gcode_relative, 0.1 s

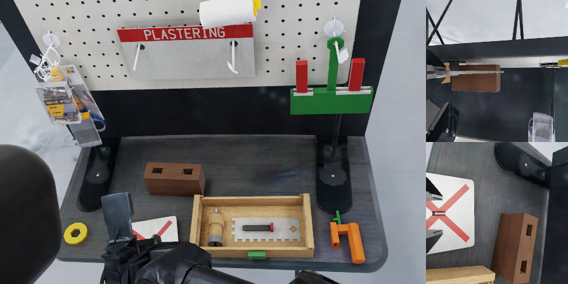R 403 70 78, 66 13 -74, 19 -98 0, 35. L 367 88 17, 98 -20 1, -1 -1 100, 3. Camera 9 -202 883, 63 14 -76, 8 -99 -12

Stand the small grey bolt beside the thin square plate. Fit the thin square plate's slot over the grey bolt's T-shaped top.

T1 G91 G1 X0.0 Y0.0 Z0.0 A0.0 B0.0 C0.0 S36.1
T2 G91 G1 X0.1 Y-1.4 Z-2.7 A0.1 B-0.1 C-0.3 S0.0
